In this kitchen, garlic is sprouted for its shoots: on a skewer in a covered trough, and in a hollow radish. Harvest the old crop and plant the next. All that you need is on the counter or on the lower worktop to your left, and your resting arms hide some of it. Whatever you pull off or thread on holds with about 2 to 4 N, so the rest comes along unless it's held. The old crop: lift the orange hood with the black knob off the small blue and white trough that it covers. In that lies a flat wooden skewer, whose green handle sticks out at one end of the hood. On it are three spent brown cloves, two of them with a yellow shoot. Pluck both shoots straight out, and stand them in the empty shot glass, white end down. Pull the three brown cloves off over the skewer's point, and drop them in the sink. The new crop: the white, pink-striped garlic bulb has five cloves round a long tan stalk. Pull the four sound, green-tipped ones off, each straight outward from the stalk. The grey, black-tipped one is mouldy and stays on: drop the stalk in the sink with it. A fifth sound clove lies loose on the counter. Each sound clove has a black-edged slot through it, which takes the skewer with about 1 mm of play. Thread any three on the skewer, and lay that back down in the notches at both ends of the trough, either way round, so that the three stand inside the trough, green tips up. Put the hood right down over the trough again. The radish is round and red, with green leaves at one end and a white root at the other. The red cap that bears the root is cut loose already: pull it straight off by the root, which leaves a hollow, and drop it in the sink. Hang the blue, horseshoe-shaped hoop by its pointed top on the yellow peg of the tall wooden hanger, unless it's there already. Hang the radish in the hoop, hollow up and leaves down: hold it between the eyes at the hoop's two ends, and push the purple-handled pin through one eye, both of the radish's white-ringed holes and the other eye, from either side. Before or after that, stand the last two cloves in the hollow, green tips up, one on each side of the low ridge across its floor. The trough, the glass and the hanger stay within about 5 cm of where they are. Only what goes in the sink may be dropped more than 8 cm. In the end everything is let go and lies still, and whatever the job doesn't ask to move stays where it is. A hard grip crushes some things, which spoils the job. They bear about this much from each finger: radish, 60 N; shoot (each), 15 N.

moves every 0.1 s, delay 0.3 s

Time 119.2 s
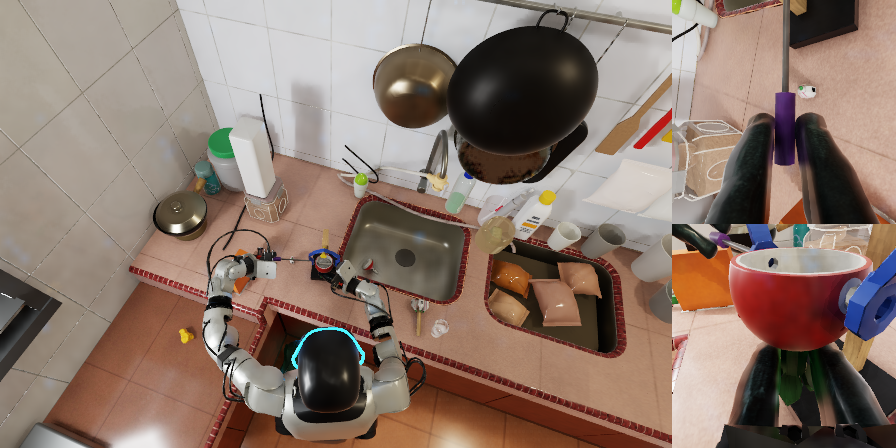C557 R492763375419518556558505582017e539749306 L456752379556563554494568427012e432723310

L501502499
L499502499
L498502499
L497502500
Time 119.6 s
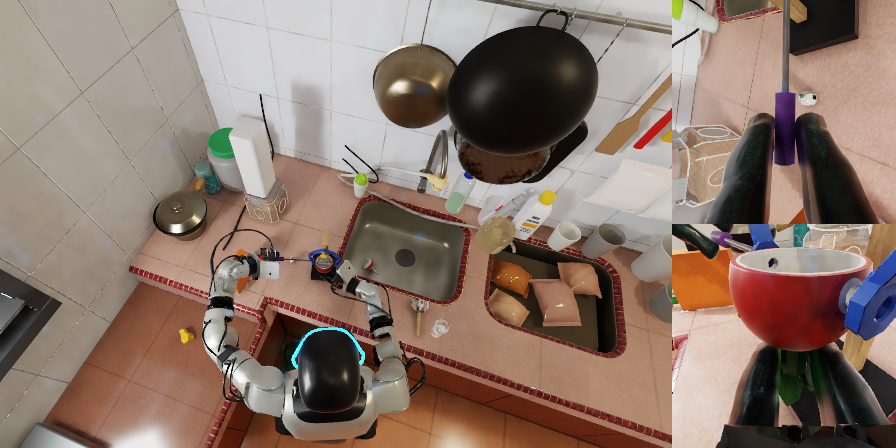C557 R492763375419518556558505582017e539749306 L458751379556563554493568427012e431724309

L497502500
L498502500
hold
hold
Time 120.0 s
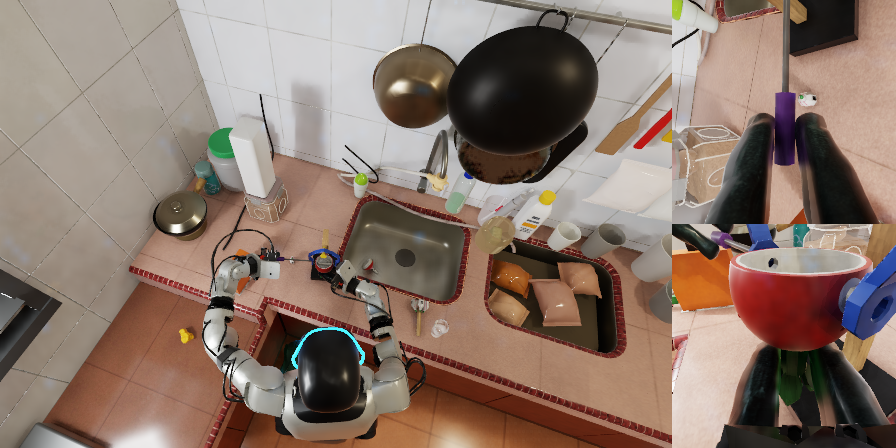C557 R492763375419518556558505582017e539749306 L458751378556563554494568427012e431724309

hold
hold
L500500500500501501490
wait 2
L502499500
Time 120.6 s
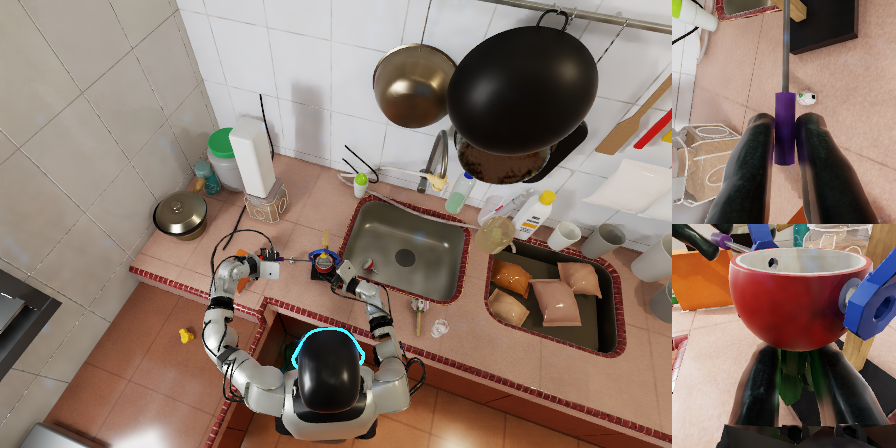C557 R492763375419518556558505582017e539749306 L458752378556563554494568427012e431724309

L502499500
L502498500
hold
hold
hold
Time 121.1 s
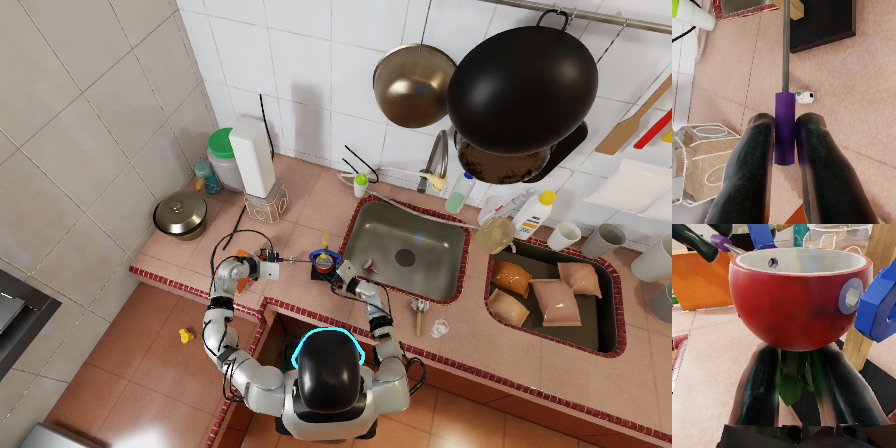C557 R492763375419518556558505582017e539749306 L458752378555564553493567427012e431724309

hold
L501500500
L502500500
L503500500
L504500500
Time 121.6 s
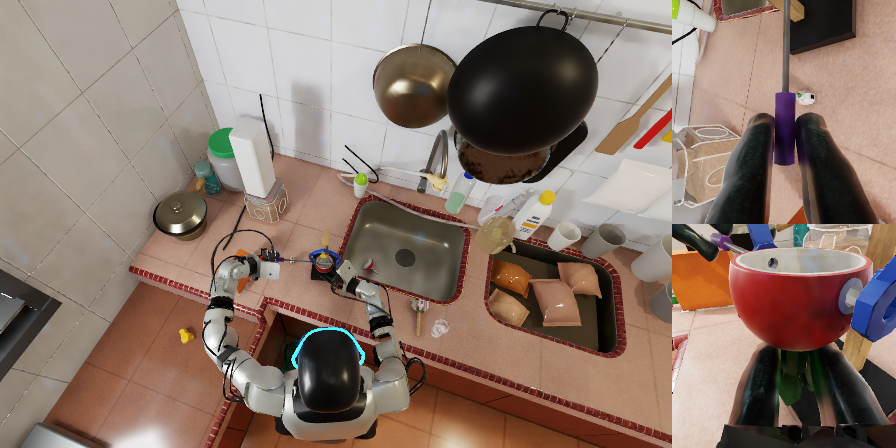C557 R492763375419518556558505582017e539749306 L458752378555564553493568427012e431724309

L504500500
L504501499500500499490
L503502499
L503502499
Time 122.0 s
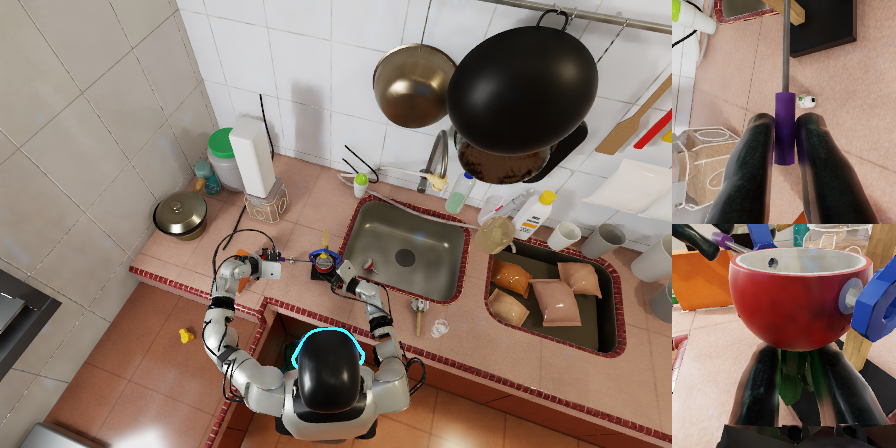C557 R492763375419518556558505582017e539749306 L460752378556564553493568427012e431724309

L501502499
L500502500
hold
L499502500
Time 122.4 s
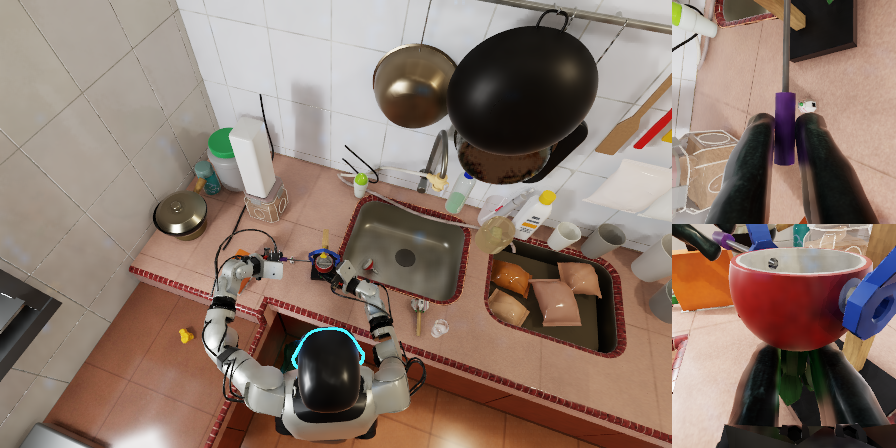C557 R492763375419518556558505582017e539749306 L461751378556563553492568427012e431724309

hold
hold
hold
hold
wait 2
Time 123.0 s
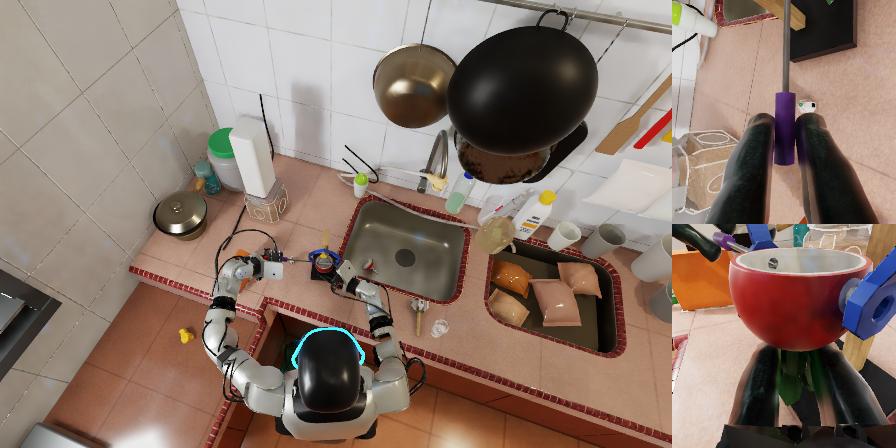C557 R492763375419518556558505582017e539749306 L461752378556563553493568427012e431724309

L502500499
L504500499
L509500499
L512499499
L516500498
L517500498
L517500498
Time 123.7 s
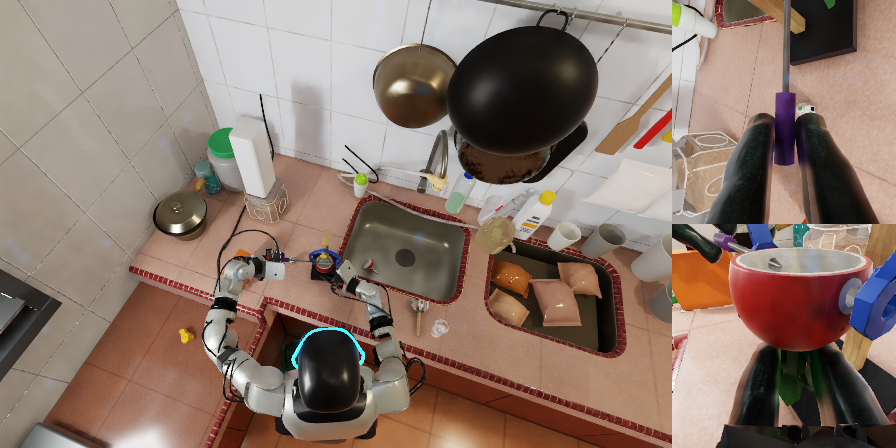C557 R492763375419518556558505582017e539749306 L463752378556563553494568427012e431724309

L515500498
L510500499
L508500499
L508500499
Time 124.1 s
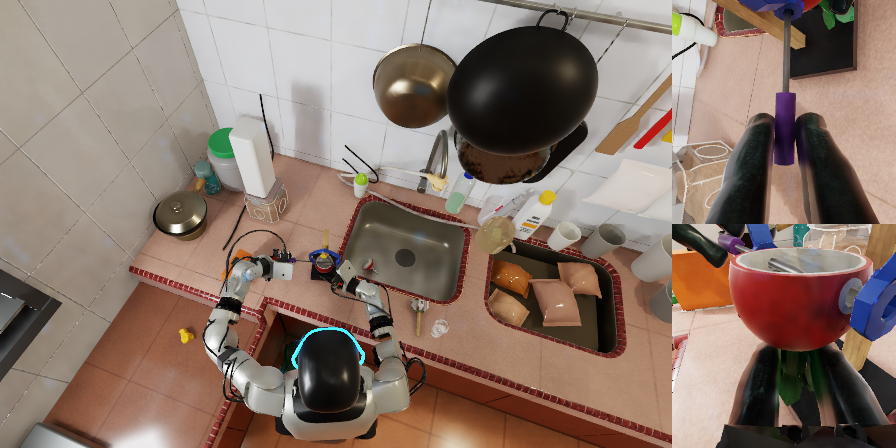C557 R492763375419518556558505582017e539749306 L468752378556563553494568427012e431725309

L506500499
L505500499
L505500499
L506500499
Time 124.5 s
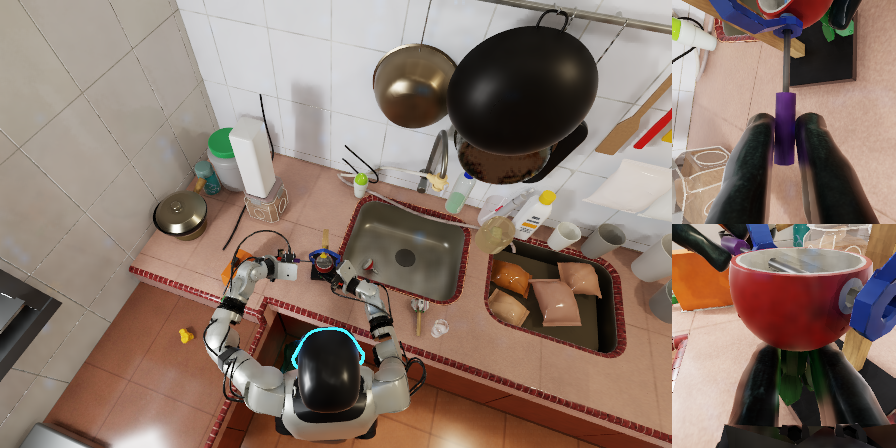C557 R492763375419518556558505582017e539749306 L471752377556563553494567426012e432725309

L507500499
L505500500
L504499500
L502499500
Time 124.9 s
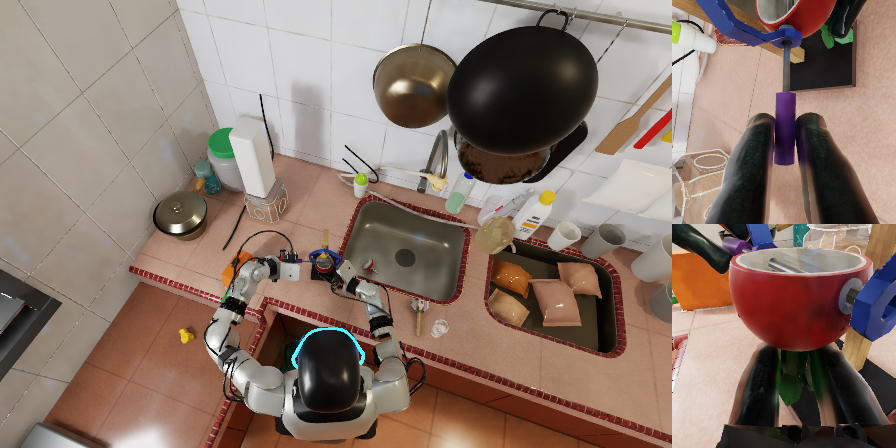C557 R492763375419518556558505582017e539749306 L473752377557563553494567426012e432726309

hold
hold
hold
R500499501500499499490 L501500500501500499490
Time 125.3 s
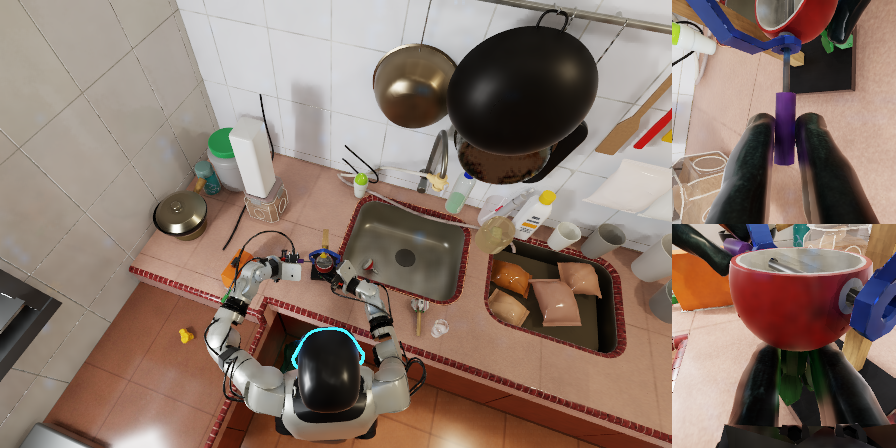C557 R492763375419518556558505582017e539749306 L474752377557563553494567426012e432726309

R501499501500498497490 L501501500500500497490
R501499500499498496490 L502501500500499496490
R501499500500499496490 L502501499499499496490
R500498501 L505500499499499496490
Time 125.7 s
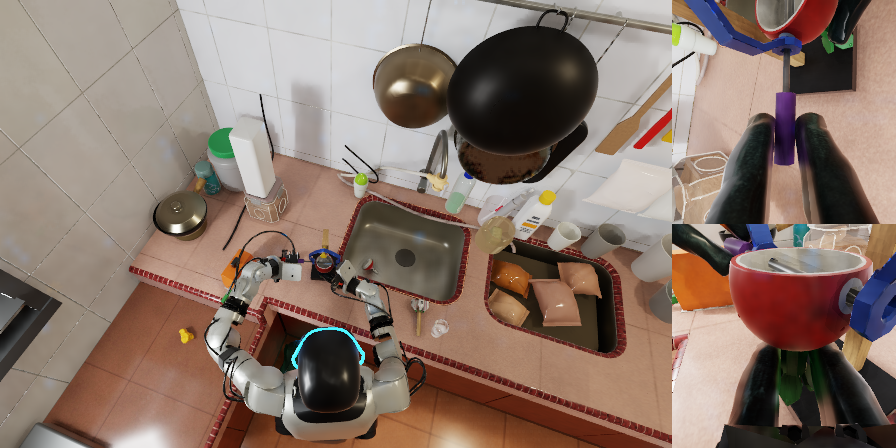C557 R492763375419518556557505582017e539749306 L474752377556563553494568427012e432726309

R499497501 L507499499499500497490
R499498501 L507499499
R500498501 L505499499
L504499500
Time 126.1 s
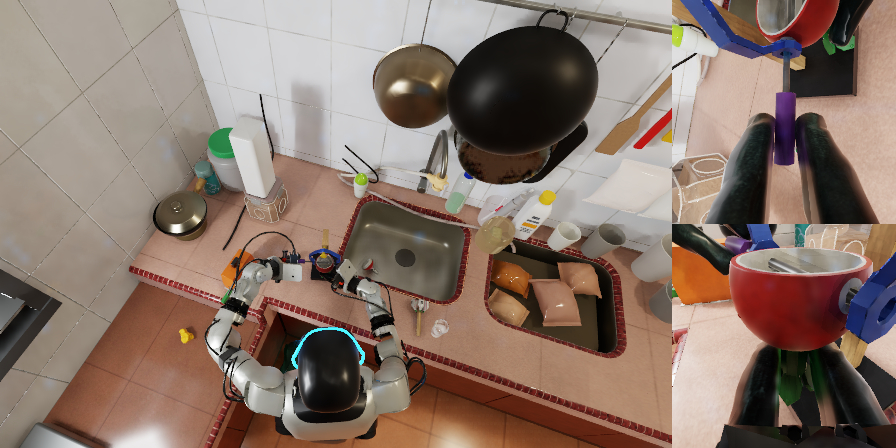C557 R492763375419521555557504582017e540749307 L475752377558561554496568427012e433727309

L503499500
hold
hold
hold
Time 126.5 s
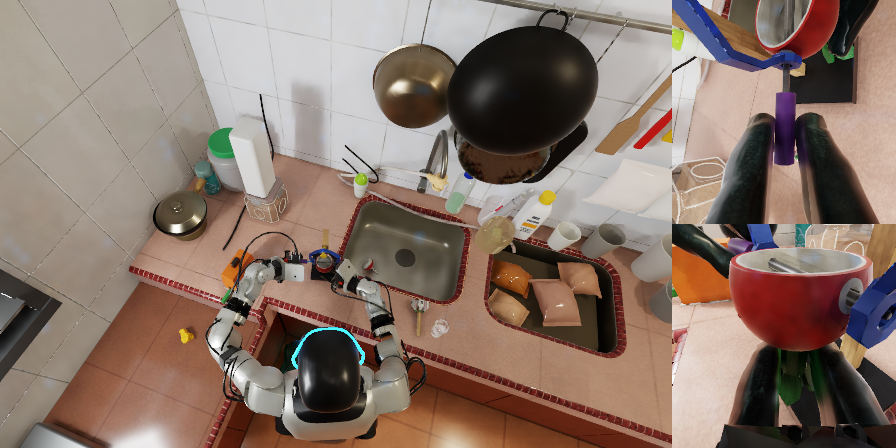C557 R492763375419522554556503582017e540749307 L477752377559561554497568427012e433727310

L502500499
L504500499
R501500500 L507500499500500498490
L508500499
R501500499 L508500499
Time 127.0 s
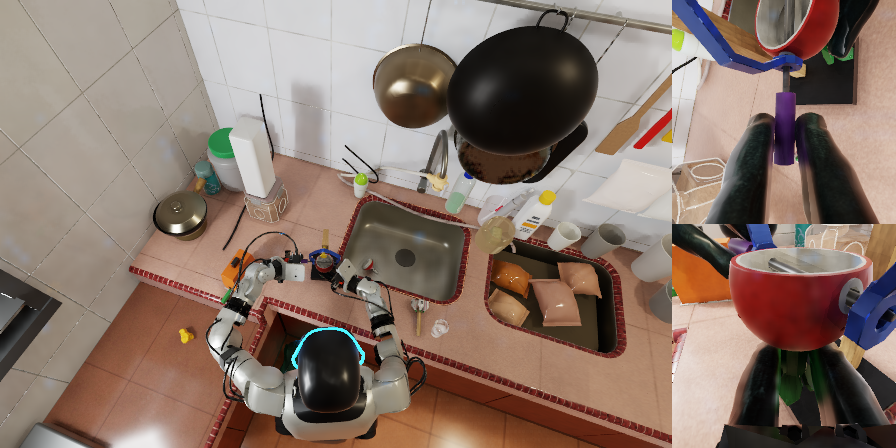C557 R492763375419522555556503583017e540749307 L477752377559561554497568427012e433727310

R502500500 L506500499
L504500500
L502501500
hold
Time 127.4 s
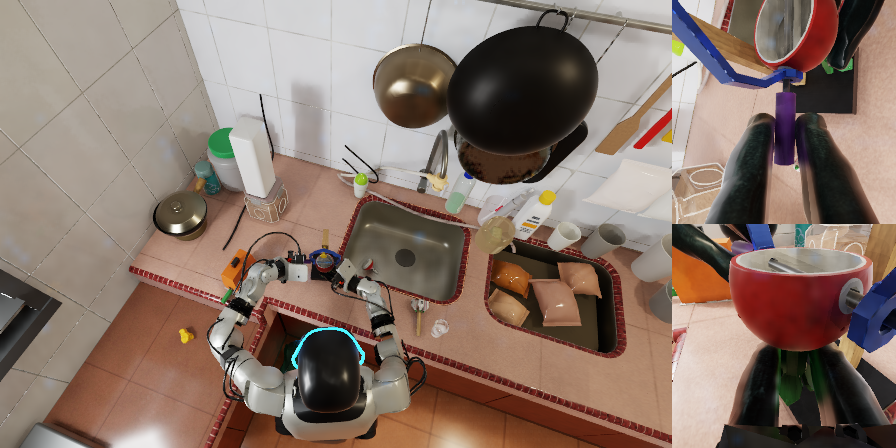C557 R493763376419522555556503583017e540749307 L480752377560560554498568427012e434728310

hold
hold
R500500499499500501524 L500500500500499500517
R500500499500500501524 L500500500500499500517
R500501500500500500518 L500500500500500500513
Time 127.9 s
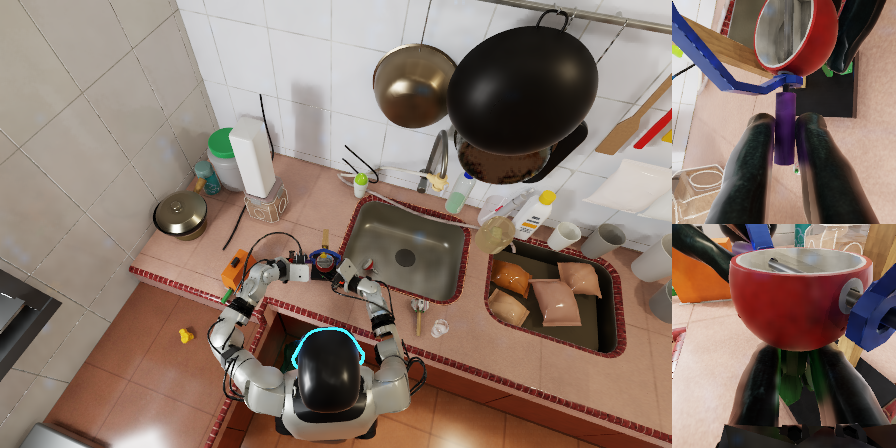C557 R493763376419522555556503583017e541749307 L481752377560560554498568427012e434728310

R501503500
R501504500
R500503500
R500503500
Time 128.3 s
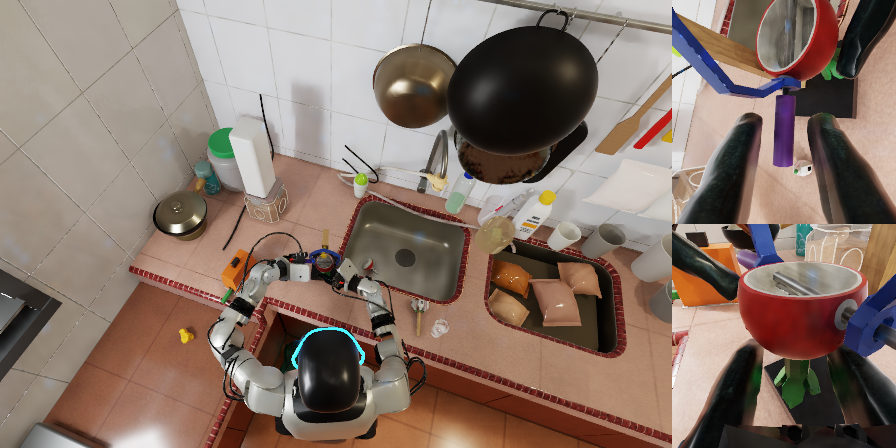C557 R493762375418520554556502583039e541749307 L481752377560560554499568426028e434728310

R506500496 L495497497
R511498492 L491495495
R515495489 L489492493
R514493490 L490490494
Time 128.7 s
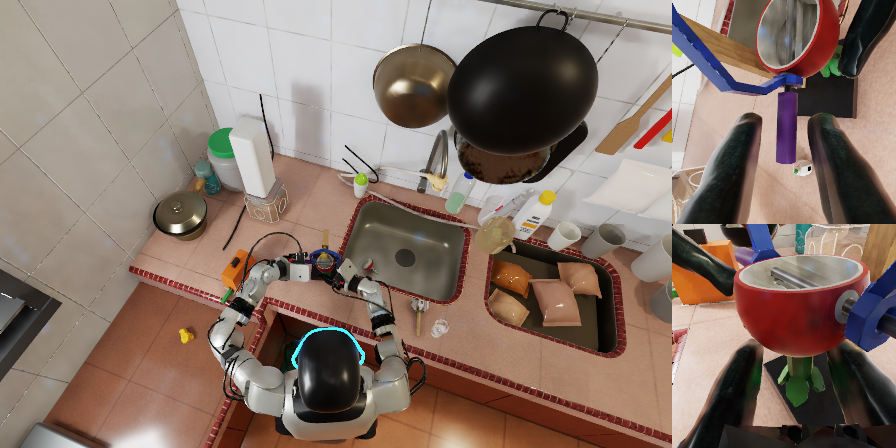C557 R493762375419521554556503583039e541749307 L481752377560560554499568426028e434728310

R512493491 L491491495
R510494493 L493493496
R507496496 L496495497
R507497497 L496495497
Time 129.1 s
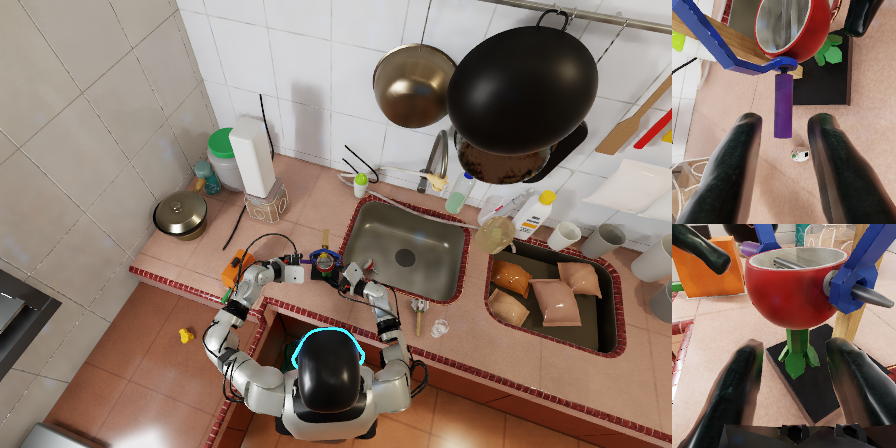C557 R498762372419522554556503583039e544750303 L476751375559561554498568426028e431727308

R507498496 L495495497
R509498495 L494495497
R507497496 L496495498
R506497497 L497496498
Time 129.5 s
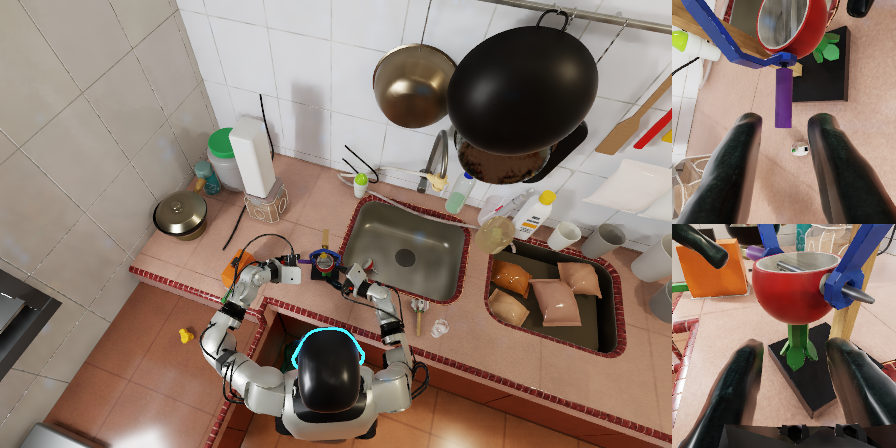C557 R500761370419522554556502583039e546751302 L475749373559560554498568426028e430726307

R506498497 L496496498
R505499498 L497497499
R504499499 L498497500
R503500500 L499498500
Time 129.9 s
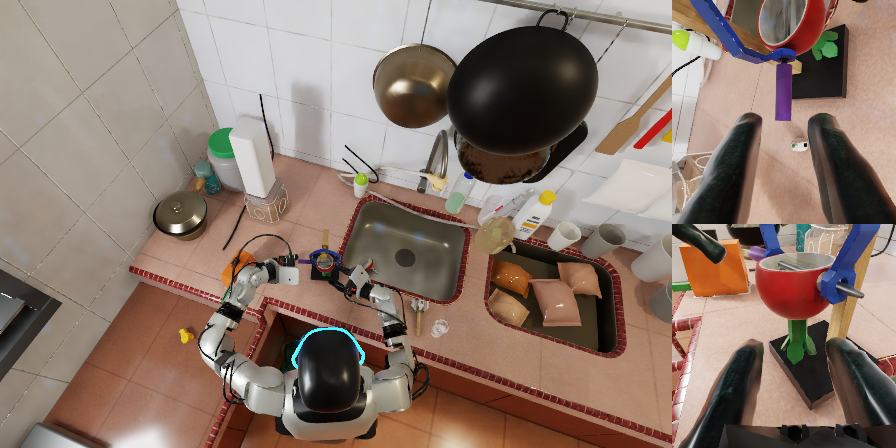C557 R502760369418522554556502583039e548751300 L473749373559560554498568426028e429725306

R503500500 L499498500
R503500500 L499498500
R503500500 L499498500
hold
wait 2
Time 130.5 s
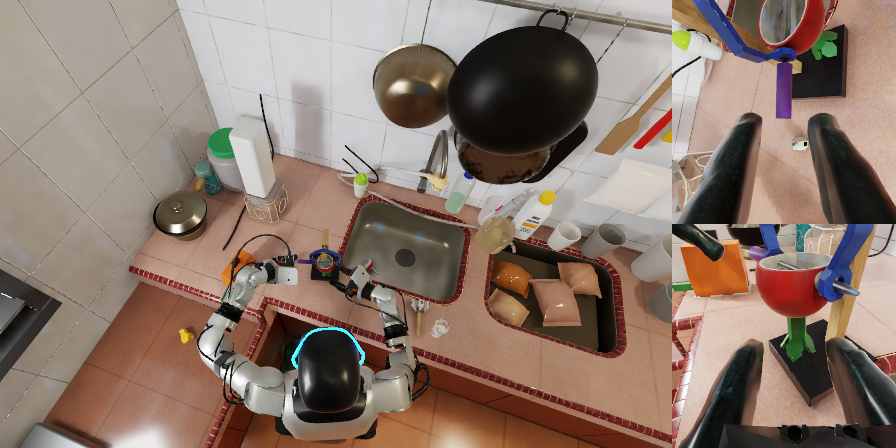C557 R502760369419521554556503583039e548751300 L473748372560560554498568426028e429725305

hold
hold
R502500499501499498487 L499501501500498499500
R505500498502498496487 L499502501499497498500
R510501495504494491493 L499504502499495496500
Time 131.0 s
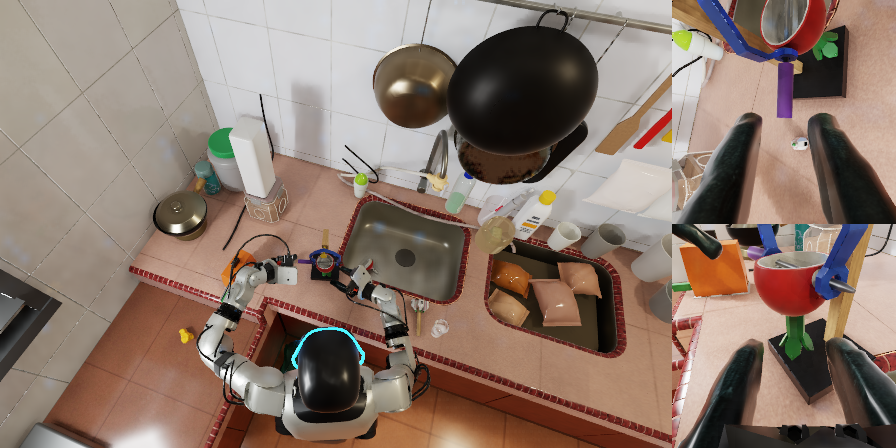C557 R503760369419521554556503583039e549751300 L473748372560560554498568426028e429725305

R513502493505491486500 L499505503499493494500
R516502492507489483500 L499506504498491492500
R516501492508489482500 L500506504498491491500
R517501492508489482500 L500506505498491491500
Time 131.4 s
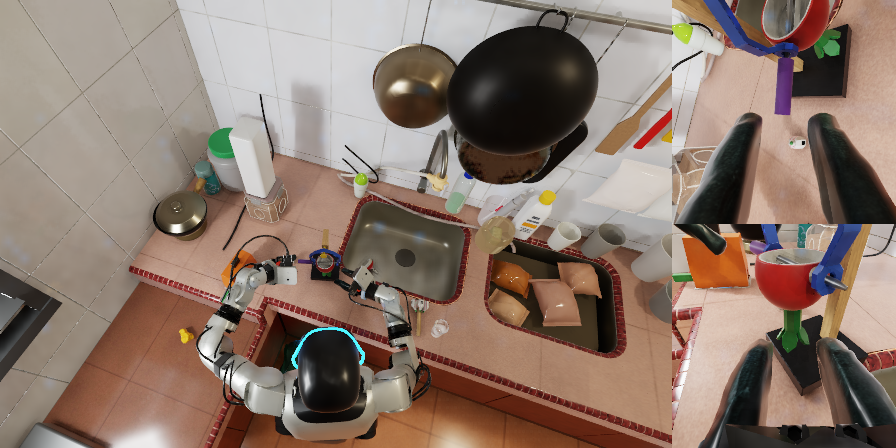C557 R505760368418524553554499584027e550750300 L472749373559559555502567426028e428726305

R517501492508488482500 L500506505499491492500
R518501492508488482500 L500507504499491492500
R519501493508489482500 L500507504498491492500
R520502493508489482500 L500506504498491491500
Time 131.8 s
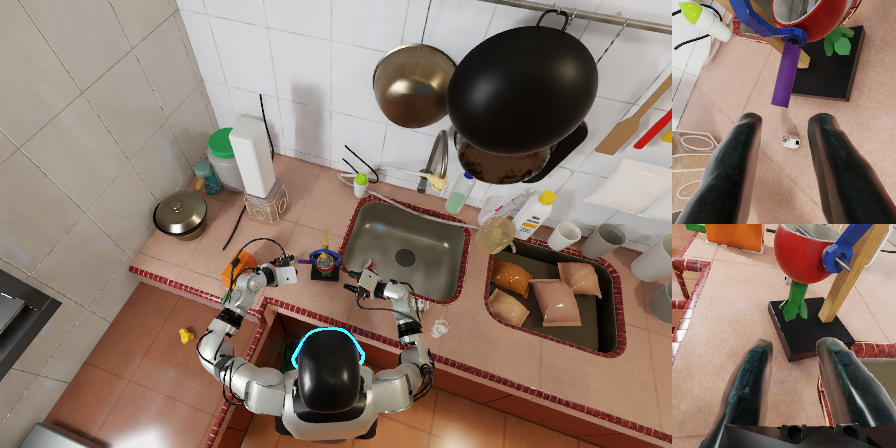C557 R512761364418538543538479590027e557746300 L471752374558554561519564425028e428729303

R520501493508489482500 L500506504498491491500
R520502493508489482500 L500507504499491492500
R521502494508490482500 L500507504499491492500
R521501494508490482500 L500507504498491492500
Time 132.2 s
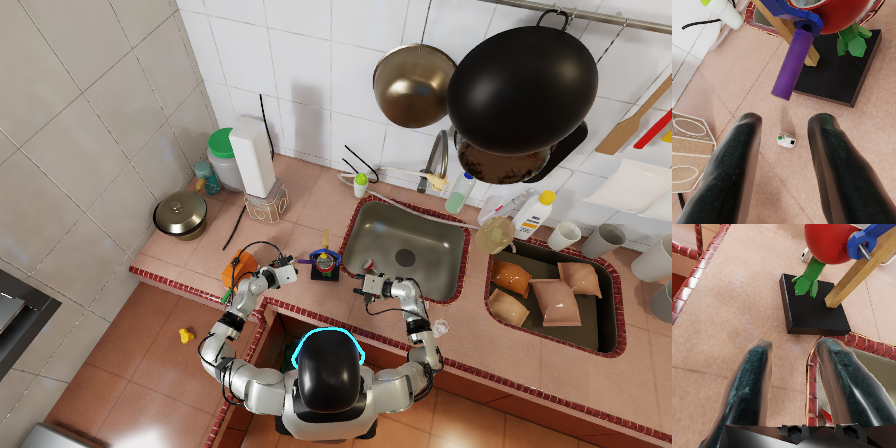C557 R519761361422552536518463591027e562741301 L471755375555550567534559427028e429732302

R522501494508490482500 L500507504498491492500
R522500494508489482500 L500507504498491492500
R521500494508489482500 L499507503498491492500
R522500495508489481500 L499507503498491492500
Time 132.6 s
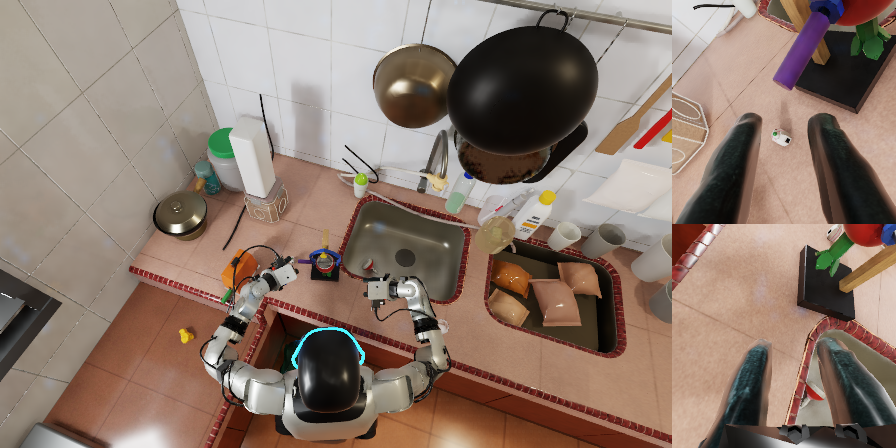C557 R526762358430564531496453588027e565737300 L470758377552546572548554431028e430735300

R522500495508489481500 L500507504499491492500
R522500495509489482500 L501507504499491492500
R523500494509490482500 L499508504498491492500
R523500494509490482500 L498509503498491492500
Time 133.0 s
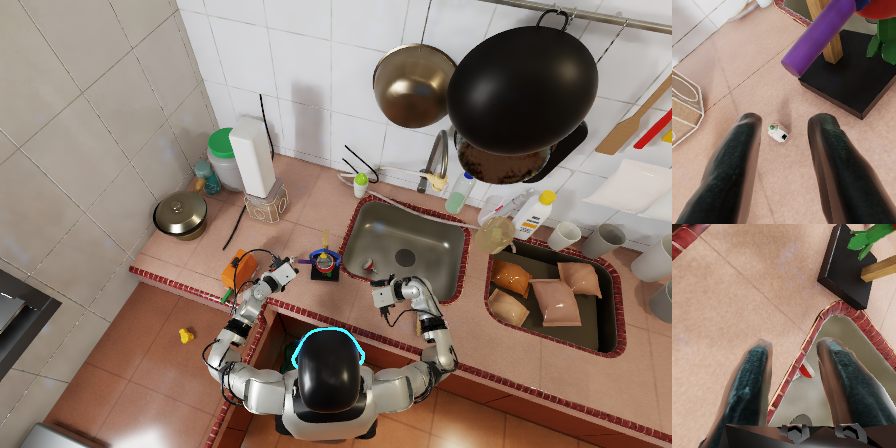C557 R533763356441576528473448581027e569734299 L469760378547543577561547436028e432739299

R523499495508490482500 L499509503498491492500
R523499495508490482500e509485493 L500509503498491492500
R524500495508490482500e509485491 L500508504498491492500
R523501494508490482500 L499509503498491492500
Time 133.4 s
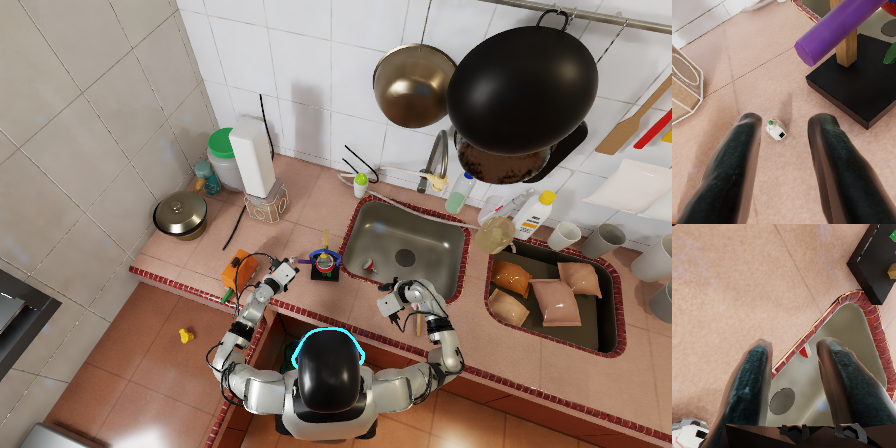C557 R540763353454584529450449570027e571730297 L468763379542540581573539443028e434742299

R522501494508490483500 L499509503498491492500
R523500495509490482500 L500510503498492492500
R524497496510490482500 L501509503498492492500
R525497496510490482500 L501509502498492493500
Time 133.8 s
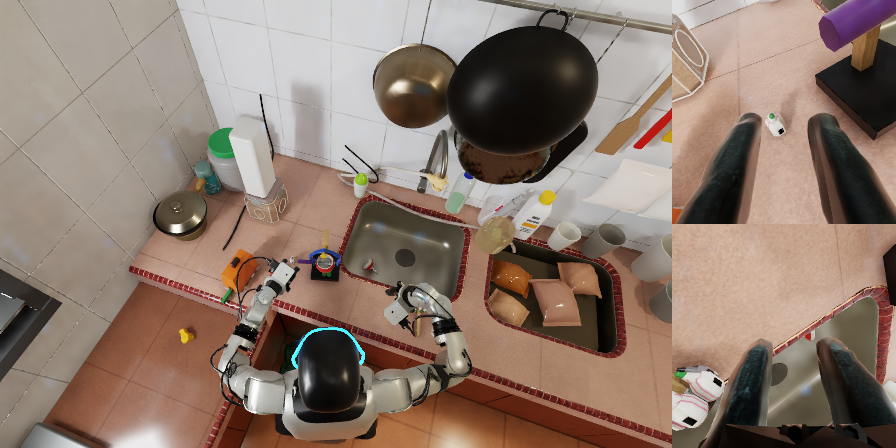C557 R548764350469589532431455556027e574725295 L467766381536537585583530452028e437745298

R525496497510490482500 L501508502498492493500
R524496498510490481500 L501509502498492492500
R525496498510490481500 L502510502497492492500
R525495498510491482500 L502509502498492492500
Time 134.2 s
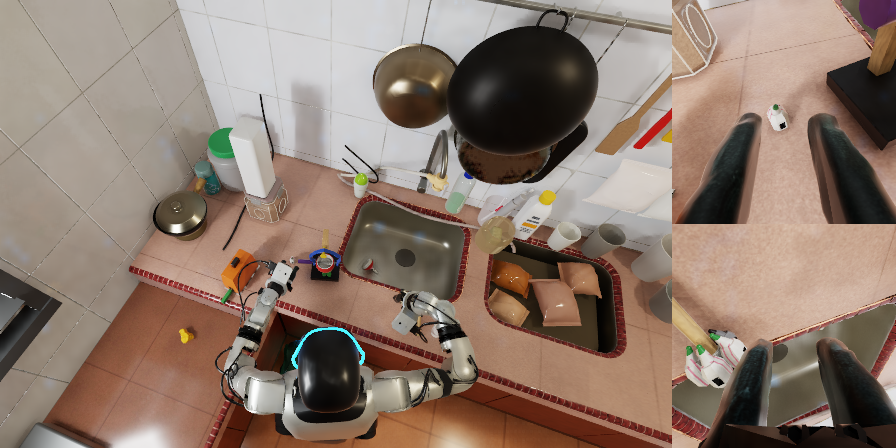C557 R555765347482591538415467541027e576722290 L466769382529536588590520462028e440748297

R523494499509492484500 L503508502498493493500
R519493501508494487500 L503506501499495495500
R517494502507495489500 L504505501499497497500
R516494502506497490500 L505504500500498497500
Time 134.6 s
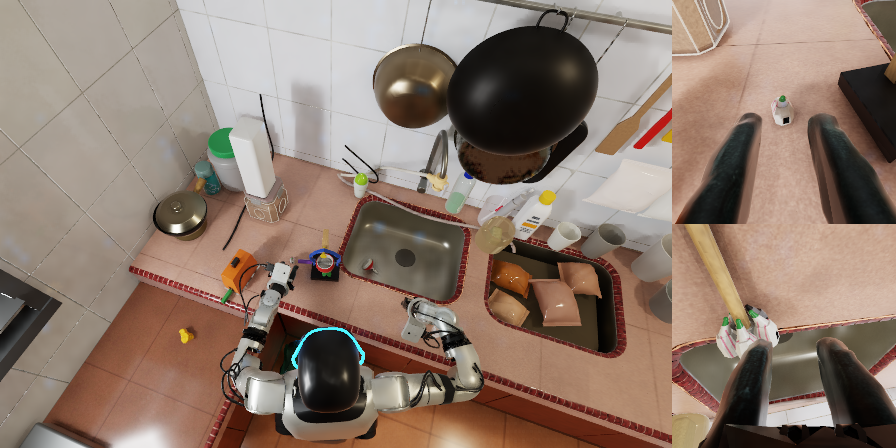C557 R562765344495589545405482526027e578720285 L465772383523536590596510472028e443750297

R515495502506497491500 L506504500500498497500
R515495502506497491500 L506502500500498497500
R513495503505499493500 L506502500
R513494503505499493500 L507503500500499498500
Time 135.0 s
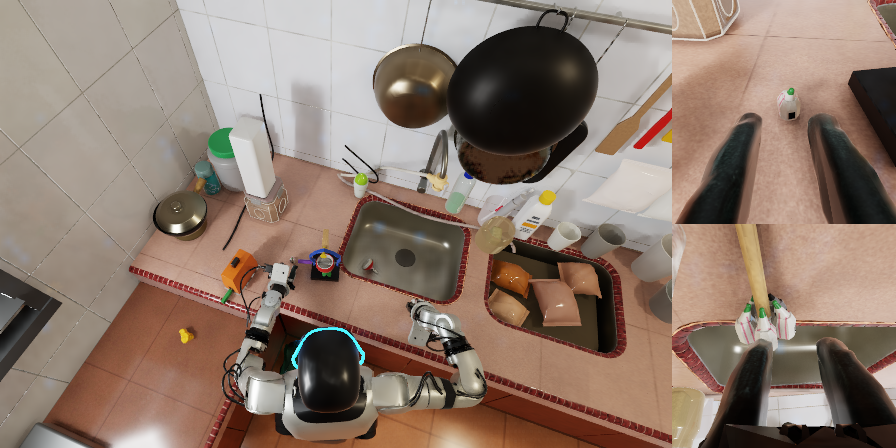C557 R565765343501587550402491517027e579719282 L464774384518537591598505479028e445751297

R513495502505499493500 L507504500500499498500
R512495502504500494500 L508501500
R510494504503501496500 L507500499
R508495504502502498500 L508499499
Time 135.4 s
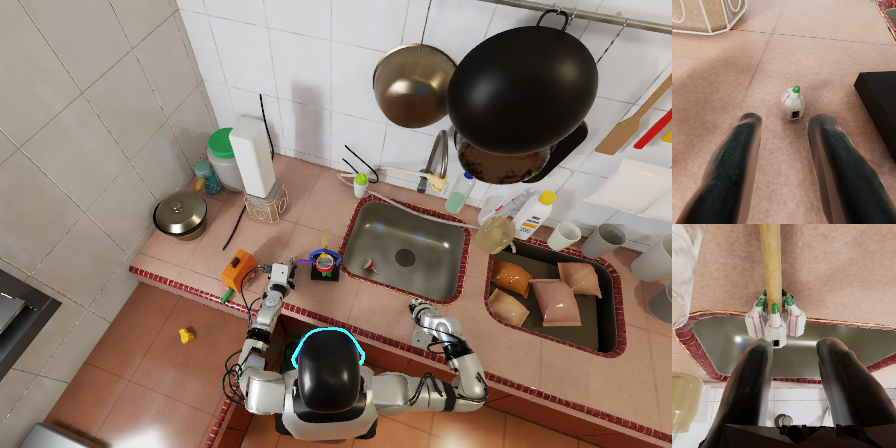C557 R567765343504585553401497512027e579719280 L464775384516537592598501483028e446752297

R508496503 L508499499
R508497503 L509499499
R508497503 L508499499
R507497502 L506499499
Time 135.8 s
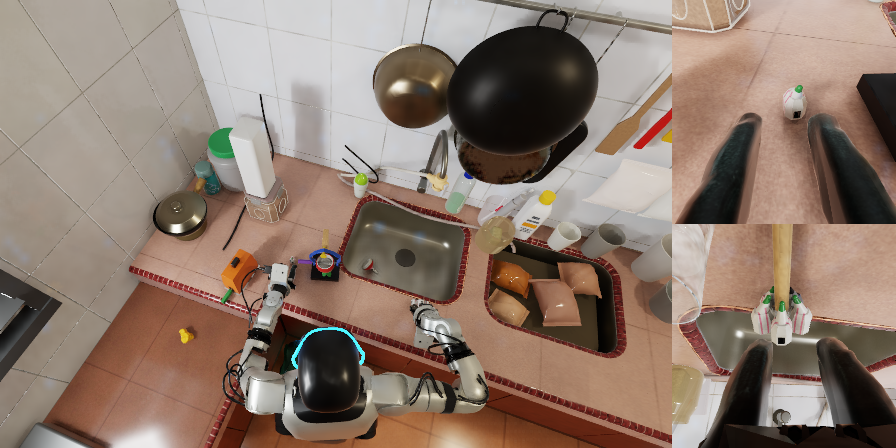C557 R568765343506583555401500511027e579719279 L463775384515537592599500484028e446752297

R504498502 L504499499
R502499501 L502500499
hold
hold
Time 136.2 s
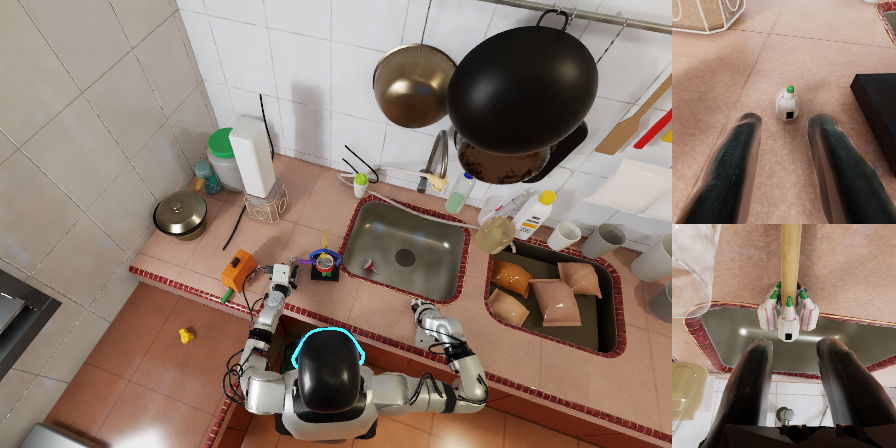C557 R570764343508583555401501512027e579718279 L465775384516536592599500483028e447752297

hold
L501502505
L502504509
L502506512
L501505512
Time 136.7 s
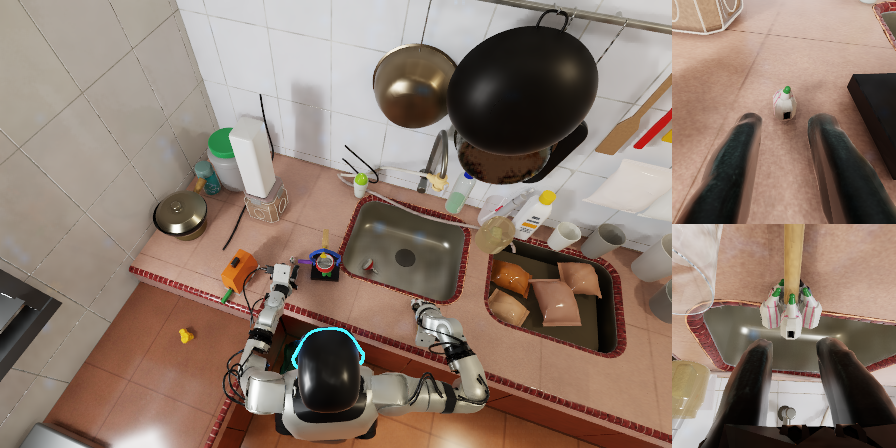C557 R570764344508583556401501513027e579718279 L465775384516536592598500482028e447752298

L501504511
L500504510
L500503509
L501503508499500501500
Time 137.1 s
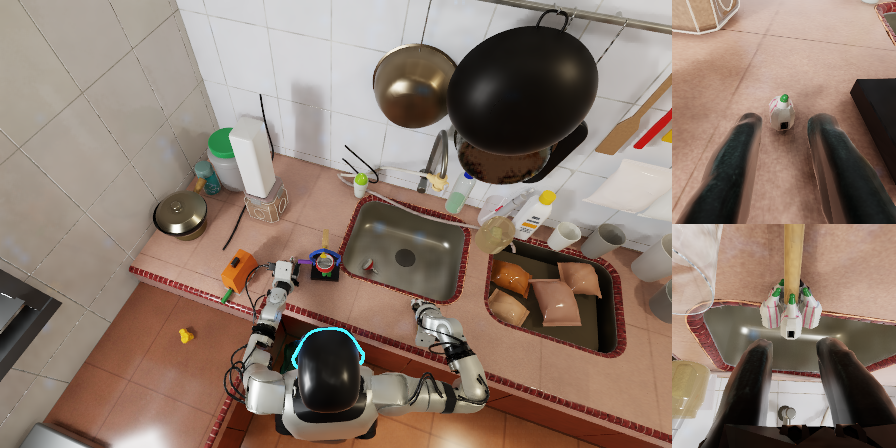C557 R570764344508583556401501513027e579718279 L466777388516536592598500483028e449751301

L501502507
L501501507
L500500505
L499499503
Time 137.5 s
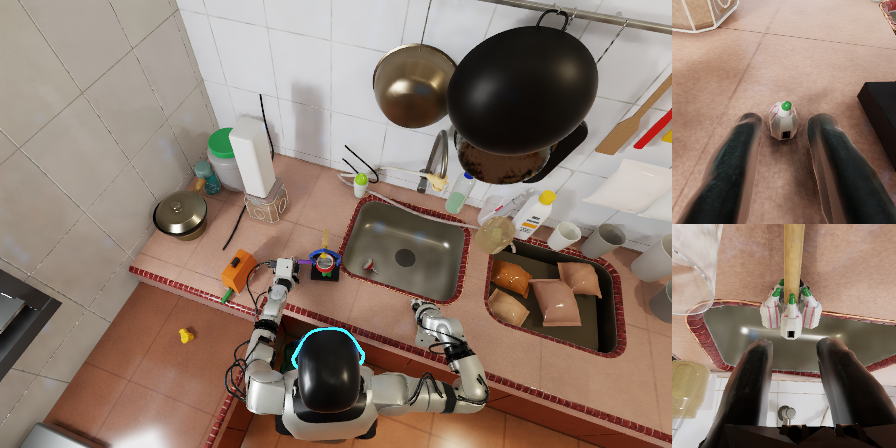C557 R570764344508583556401501513027e579718279 L467778391516537592598500483028e451750304

L499498502
L500497502
L500497502
L500497502
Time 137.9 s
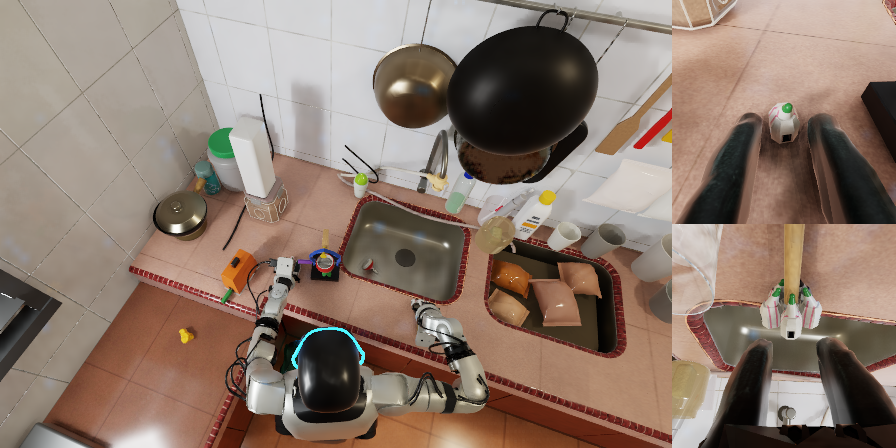C557 R570764344508583556401501513027e579718279 L467779391516537591598500483028e452749306

L500498502
hold
hold
hold
hold
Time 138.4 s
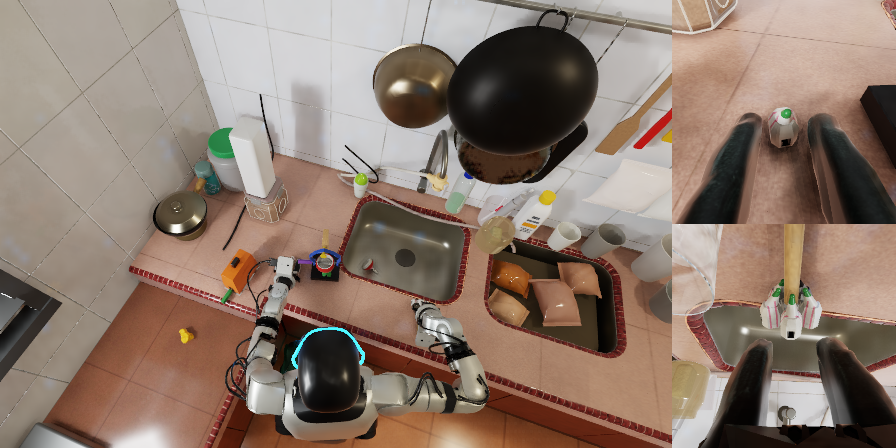C557 R570764344508583556401501513027e579718279 L467778392516537591598500483028e452749306

L500499500500500499481
L500500500500500499481
L500500500500500499491
L500500500500500500492
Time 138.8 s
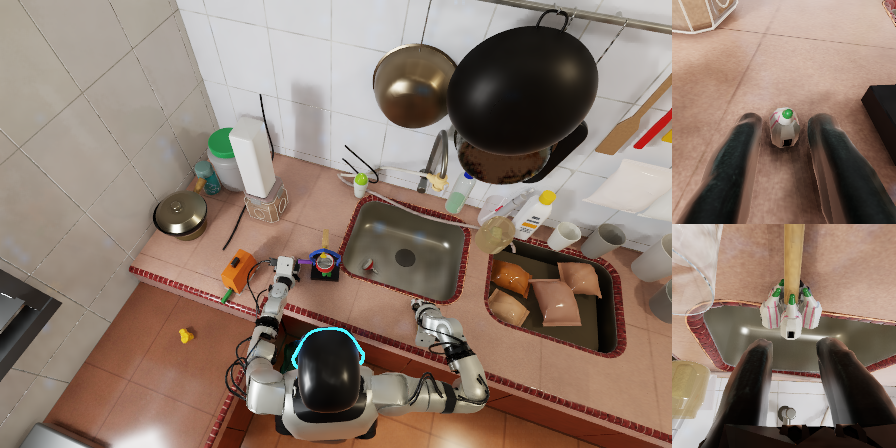C557 R570764344508583556401501513027e579718279 L467778392516537591598500483024e452749306

L500500500500500500492
L500500500500500500492
L500496500
L500492500
L500485494500502500490
L499483488500502499490
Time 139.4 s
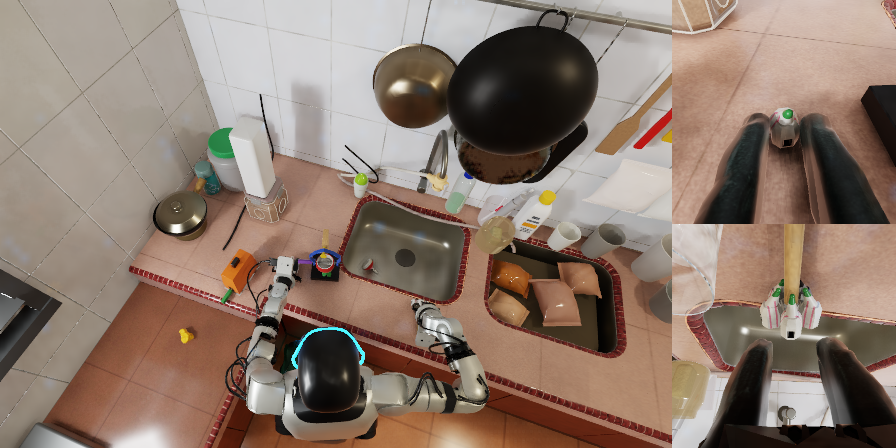C557 R570764344508583556401501513027e579718279 L467778392516537591598500482018e452749306

L501483475499505499490
L504485466499508498490
L504487469499508498490
L509484470500507497490
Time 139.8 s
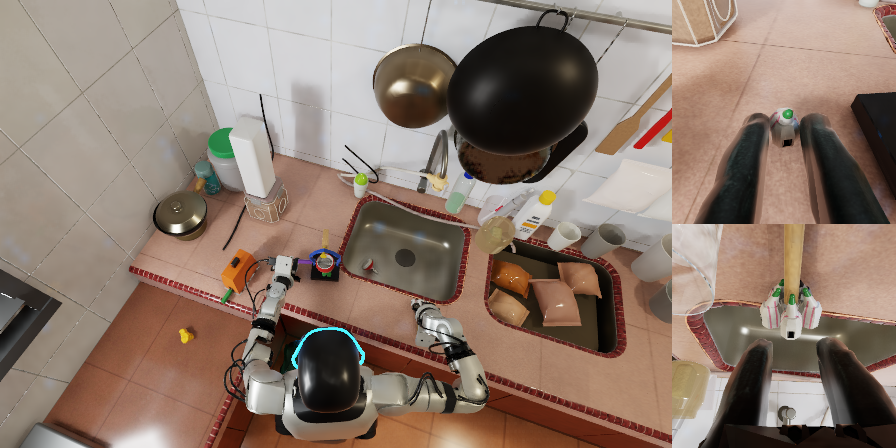C557 R570764344508583556401501513027e579718279 L467774389518537591598501480018e449749303

L510483468499507498490
L509484466499506498490
L514478466499506498490
L519473464499505498490
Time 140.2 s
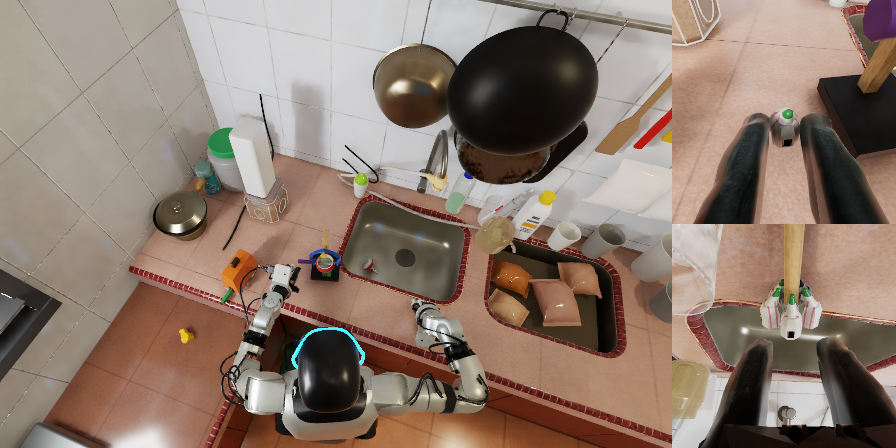C557 R570764344508583556401501513027e579718279 L469769378527537589596499471018e442751294

L524468468499503499490
L526468472
L526471482498499499490
L526474489498497499490
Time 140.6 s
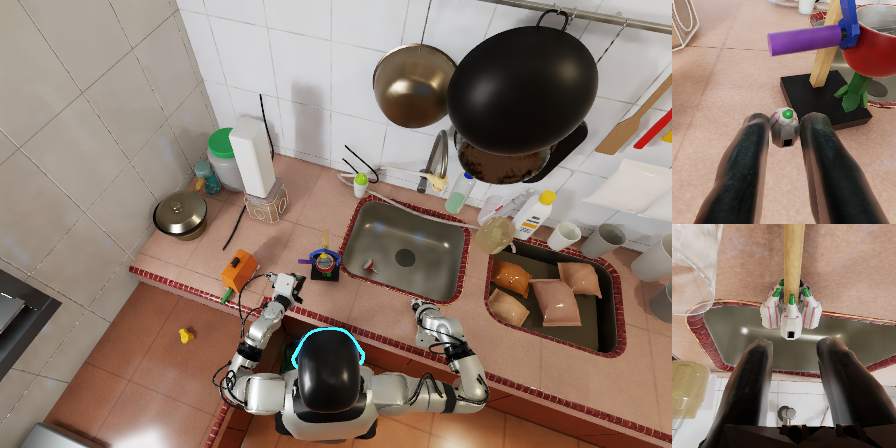C557 R570764344508583556401501513027e579718279 L475760367534536587593497464018e440752289

L524481501497494500490
L522486509497493501490
L518495519497492502490
L513502522497492502490
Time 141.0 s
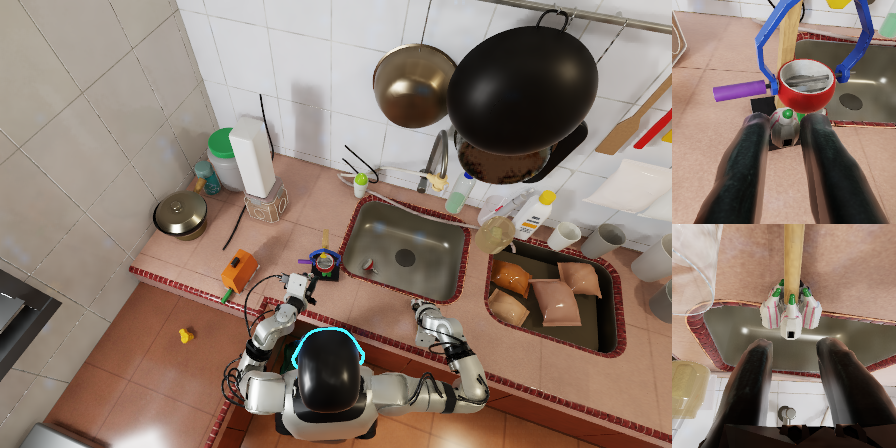C557 R570764344508583556401501513027e579718279 L486747363534534588594495466018e447753295

L508506519497493502490
L505506517498494501490
L505506515498495501490
L504506514499496501490
